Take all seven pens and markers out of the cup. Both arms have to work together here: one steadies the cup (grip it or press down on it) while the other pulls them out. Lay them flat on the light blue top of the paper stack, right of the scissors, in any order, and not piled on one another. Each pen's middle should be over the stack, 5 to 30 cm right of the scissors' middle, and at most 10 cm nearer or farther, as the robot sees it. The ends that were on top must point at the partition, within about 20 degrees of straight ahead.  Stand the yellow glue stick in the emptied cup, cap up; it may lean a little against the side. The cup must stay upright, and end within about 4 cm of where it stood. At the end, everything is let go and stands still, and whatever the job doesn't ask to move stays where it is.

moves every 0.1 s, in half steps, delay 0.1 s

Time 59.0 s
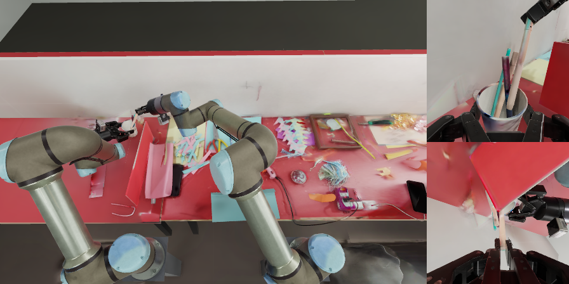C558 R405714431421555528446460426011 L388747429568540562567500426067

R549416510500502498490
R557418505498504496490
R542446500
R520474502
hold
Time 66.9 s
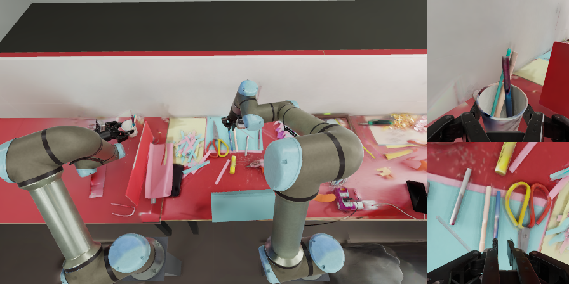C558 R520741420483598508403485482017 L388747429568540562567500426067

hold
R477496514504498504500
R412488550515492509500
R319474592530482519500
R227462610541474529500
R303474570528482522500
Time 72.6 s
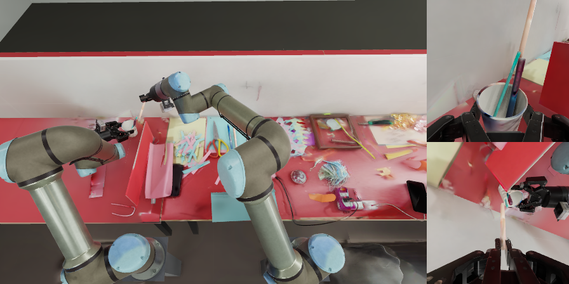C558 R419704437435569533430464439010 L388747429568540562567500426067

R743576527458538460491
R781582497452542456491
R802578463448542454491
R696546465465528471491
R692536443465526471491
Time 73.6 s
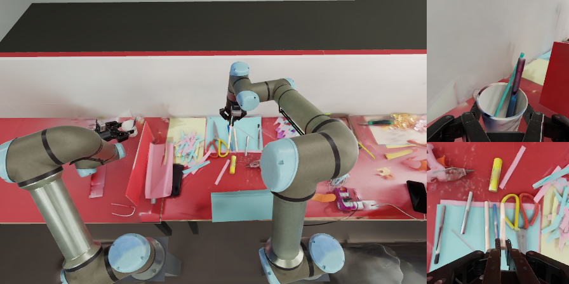C558 R523728415496599489400496500010 L388747429568540562567500426067

R541498468492506495491
R509498491
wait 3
R501508506
R503520514
R504528518
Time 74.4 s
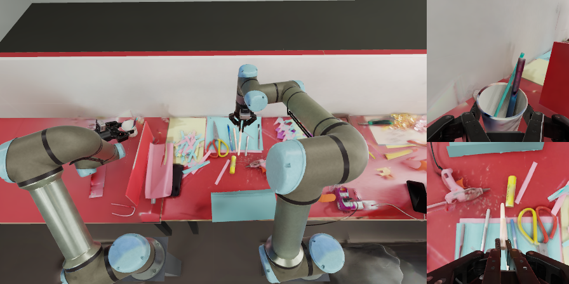C558 R532729409499598482400500504010 L388747429568540562567500426067

R506528520
R503520514
R503520516
R502520520
R502524526
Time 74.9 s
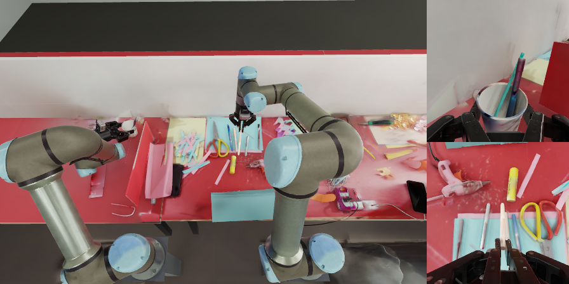C558 R532734413499598482400500504010 L388747429568540562567500426067

R500524526
R502518518
R501520516
R501524516
R502532520
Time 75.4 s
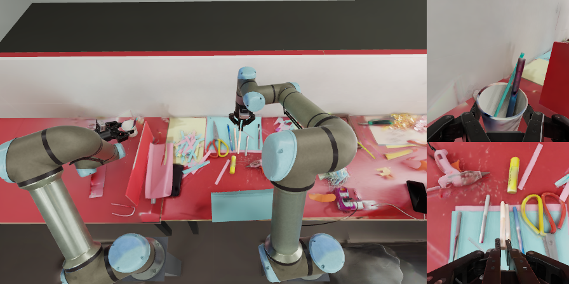C558 R533738417499598482400500504010 L388747429568540562567500426067

R502530520
R501524516
R501524514
R501526512
R501532514
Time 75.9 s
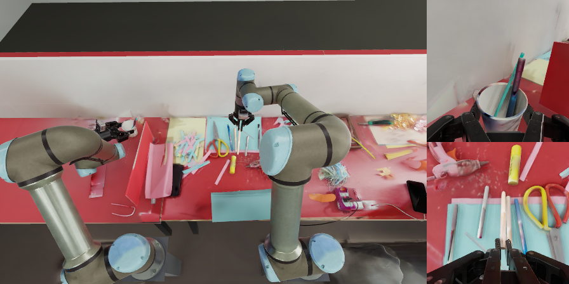C558 R533744421499598482400500504010 L388747429568540562567500426067

R501532514
R503526512
R503526510
R501528508
R501534510
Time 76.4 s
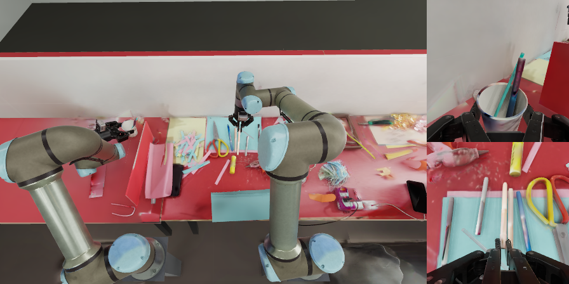C558 R533750423499598482400500504010 L388747429568540562567500426067

R501524506
R501524506
R501526506
R500530504
R502518502498498500514
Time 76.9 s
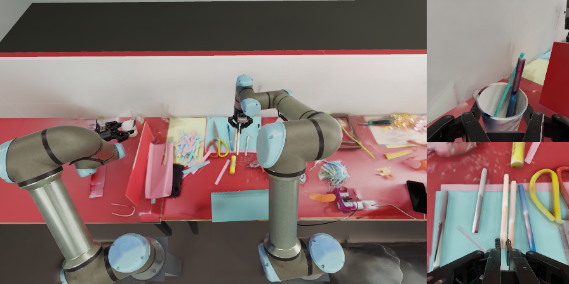C558 R533755425499598482400500504010 L388747429568540562567500426067

R502508500498498500507
R502504500498500500507
hold
hold
hold
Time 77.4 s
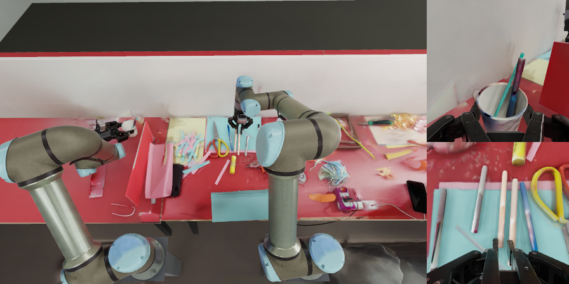C558 R533757425499598482400500504016 L388747429568540562567500426067

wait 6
R498474498502498502500
R495446494506498503500
R484430483515494509500
R478438474519490514500
R469444469524486520500
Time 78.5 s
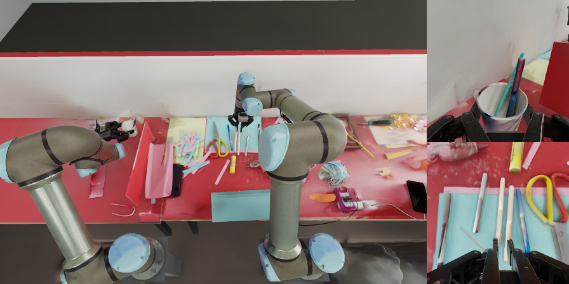C558 R532749423496599487400496502016 L388747429568540562567500426067

R469446469526486522500
R480464480517492515500
R493484491508496505500
hold
hold
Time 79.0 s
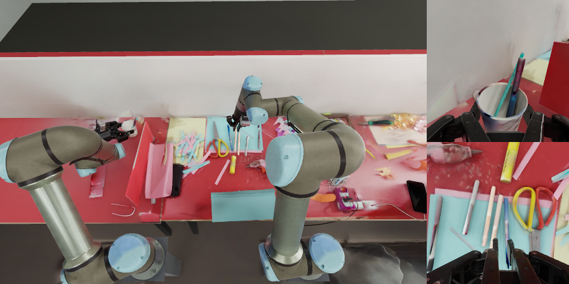C558 R527741419485599499401485493016 L388747429568540562567500426067

hold
hold
R483496512504498502500
R437492542512494505500
R369486582527490510500
R297482606538486517500
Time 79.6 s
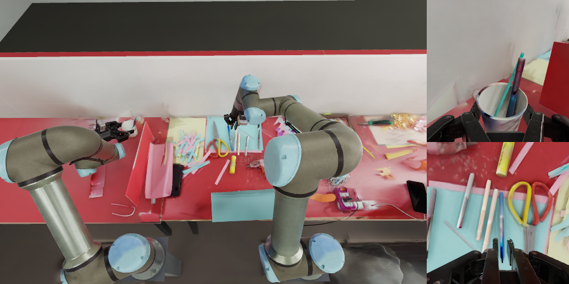C558 R520740423484599504402484490016 L388747429568540562567500426067

R232474608546480526500
R186464586549476532500
R289476545530482521500
R279472518528482526500
R248464492531478531500
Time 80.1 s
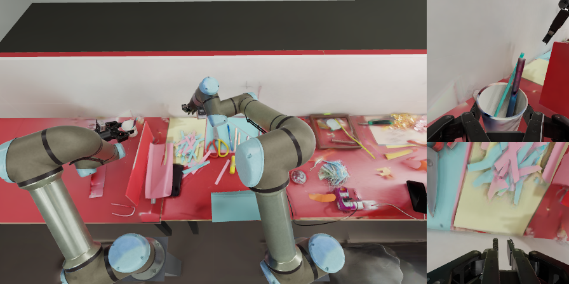C558 R465733442464588530409473469016 L388747429568540562567500426067

R278468487529482528500
R304472463522482526500
R311470448522482526500
R279466429523478530500
R367480446514486519500
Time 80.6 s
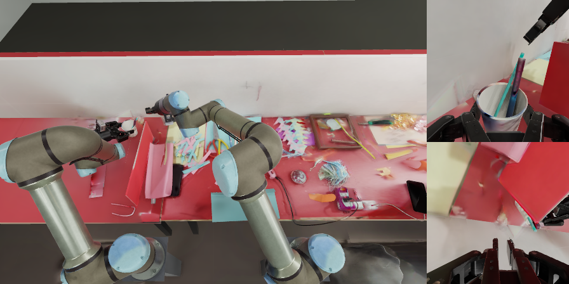C558 R414725435439569540423462448016 L388747429568540562567500426067

R441494473505494510500
R487500493
hold
hold
hold
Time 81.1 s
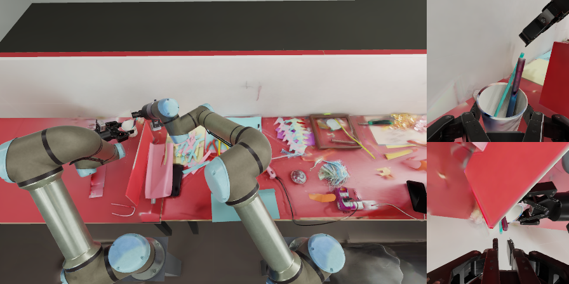C558 R403723430433563540428460444016 L388747429568540562567500426067

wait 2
R494512501
R488522503498498502500
R486524503
R486524501
R486524503500498502500
R486522501
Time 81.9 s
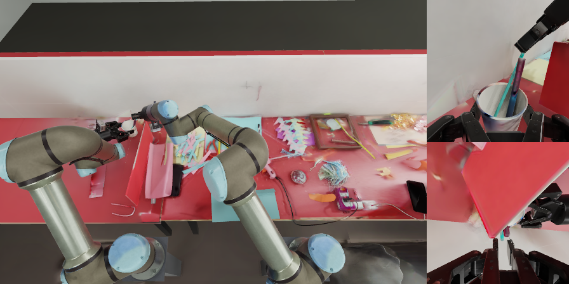C558 R400727431432563539429458443016 L388747429568540562567500426067

R492512501498498502484
R498504500500498500484
R500502500500498500484
R502502500500500498495
R502502500500500500495
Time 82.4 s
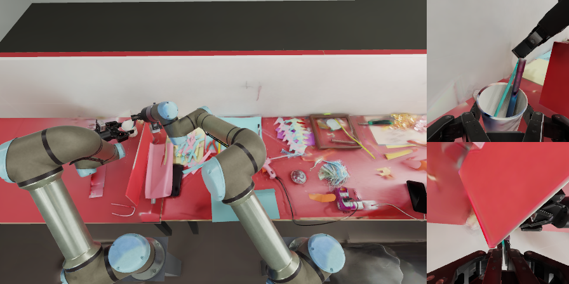C558 R399729431431562538430458442005 L388747429568540562567500426067

R502502500500500500495
hold
hold
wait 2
R516468503
R531438505
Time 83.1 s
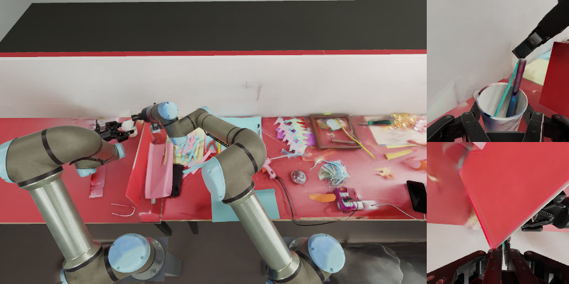C558 R399729431431562538430458442005 L388747429568540562567500426067

R543412510
R543410508
R545412508
R545412508
R551414506498502498495
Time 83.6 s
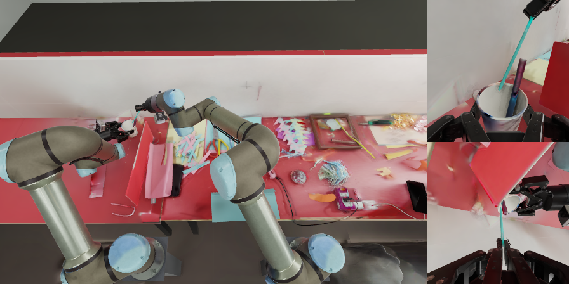C558 R409712432431562537430458442005 L388747429568540562567500426067

R558416499496504496495
R540446496
R518474498
hold
hold
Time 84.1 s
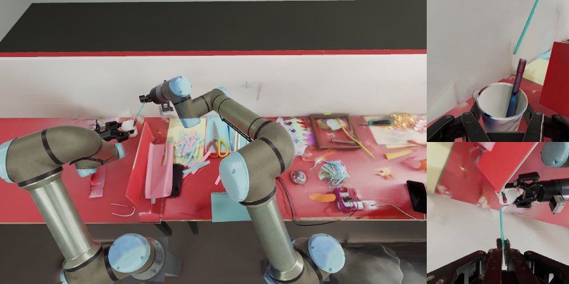C558 R417700433433564537428458444005 L388747429568540562567500426067

R521502510500502496495
R585514533493510487495
R678530557486522475495
R767542563477532464495
R833554543468538455495
R726534518477526468495
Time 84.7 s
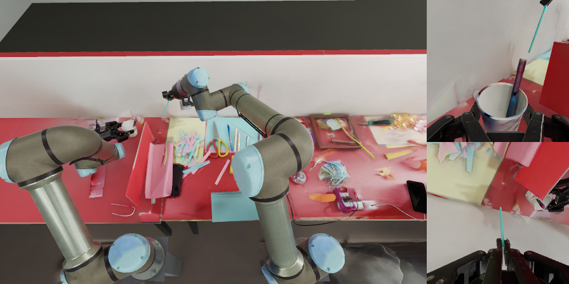C558 R452707442451579538415466460005 L388747429568540562567500426067

R746536486473526468495
R784544447465528465495
R751534450469524471495
R724528420469520473495
R725530392463520473495
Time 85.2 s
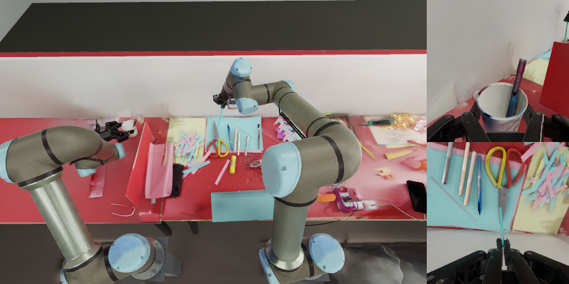C558 R511716435481595524402484485005 L388747429568540562567500426067

R696524404470518477495
R648516407472514482495
R622514407475510486495
R622510407475510488495
R550504457490504495495
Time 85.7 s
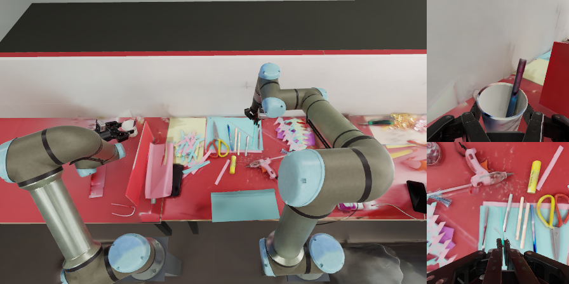C558 R551721412499600501400499500005 L388747429568540562567500426067

R511500491
hold
hold
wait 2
R501510508
R503518516
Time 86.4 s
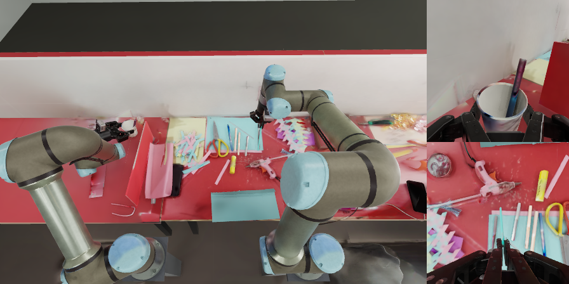C558 R555721409500600498400500501005 L388747429568540562567500426067

R504524524
R504524524
R504520518
R504516520
R502512526
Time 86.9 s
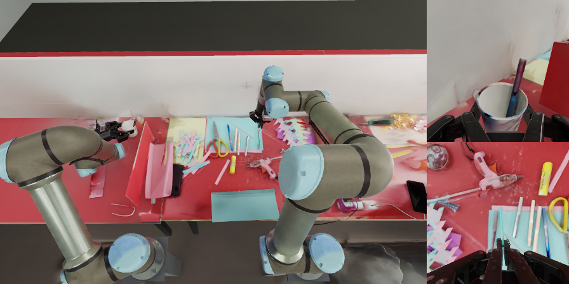C558 R555726413500600498400500501005 L388747429568540562567500426067

R503514532
R503516532
R502512524
R502514524
R502516524
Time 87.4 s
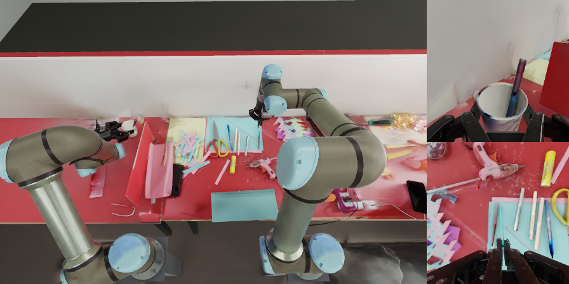C558 R556729419500600498400500501005 L388747429568540562567500426067

R500520528
R500520528
R502518522
R502522520
R502524518
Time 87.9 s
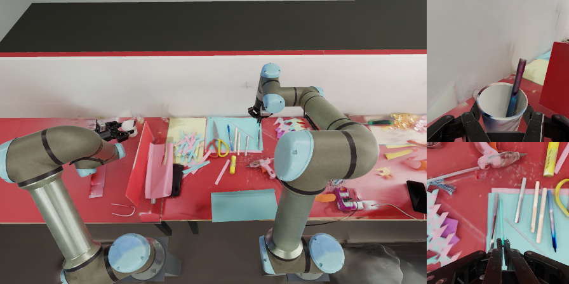C558 R556732425500600498400500501005 L388747429568540562567500426067

R502526522
R502524522
R502522520
R502524518
R502526518
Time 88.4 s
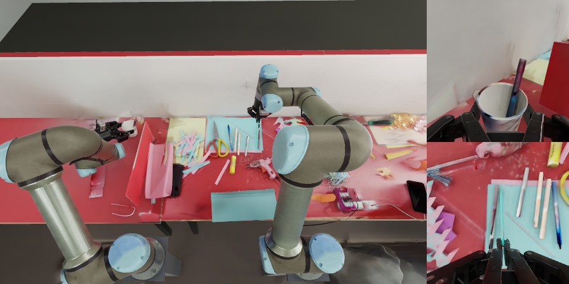C558 R556737430500600498400500501005 L388747429568540562567500426067

R502528518
R502528518
R501524516
R501526514
R501528514
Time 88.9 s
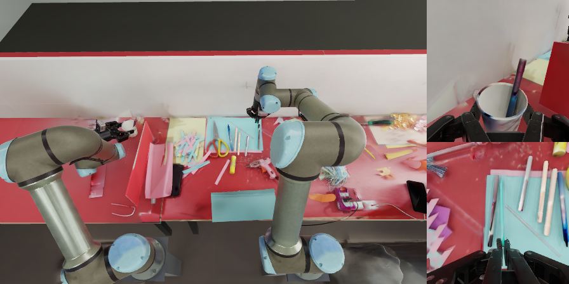C558 R556743433500600498400500501005 L388747429568540562567500426067

R501532514
R503532514
R503524510
R503524508
R501528508
